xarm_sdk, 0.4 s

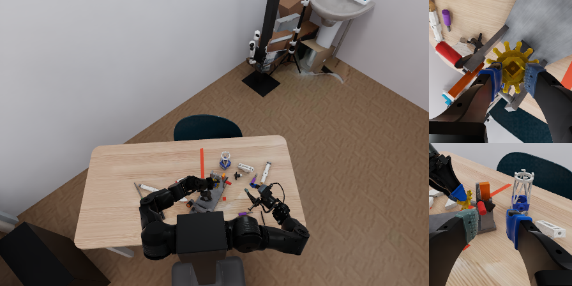R 256 -224 175, 74 65 -18, 66 -75 0, 31. L 318 -52 92, 26 -55 -79, 10 83 -55, 24. Camera -162 -38 1334, 50 -3 -86, -8 -100 -1
right.set_servo_cartesian([255.8, -224.0, 175.2, 179.7, -79.9, 41.6])
right.set_gripper_position(272)
left.set_servo_cartesian([318.4, -51.8, 91.7, -145.2, 16.1, -176.3])
left.set_gripper_position(214)

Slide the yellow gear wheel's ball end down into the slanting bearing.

right.set_servo_cartesian([255.8, -224.1, 175.1, 179.7, -79.9, 41.5])
right.set_gripper_position(273)
left.set_servo_cartesian([323.1, -58.4, 93.1, -144.9, 16.0, -177.0])
left.set_gripper_position(0)
